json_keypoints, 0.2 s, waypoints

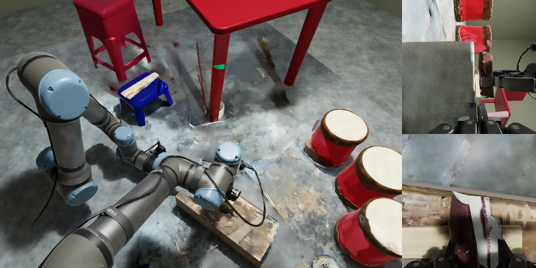R 507 -115 123, 0 -1 -100, 52 -85 1, 51. L 415 27 98, 56 -83 0, 0 0 100, 5. Camera 260 -400 1034, 29 51 -81, 87 -49 0
{"right": {"points": [507.2, -114.4, 243.3, 488.6, -84.9, 123.1, 525.8, -145.5, 123.5]}, "left": {"points": [347.1, 126.1, 97.4, 414.5, 26.9, 110.3, 414.6, 26.9, 85.1]}}

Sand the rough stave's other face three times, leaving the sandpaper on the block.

{"right": {"points": [510.7, -111.1, 259.1, 501.0, -99.8, 139.0, 517.9, -126.1, 139.2]}, "left": {"points": [347.1, 126.1, 99.0, 414.5, 26.9, 109.5, 414.6, 26.9, 89.1]}}
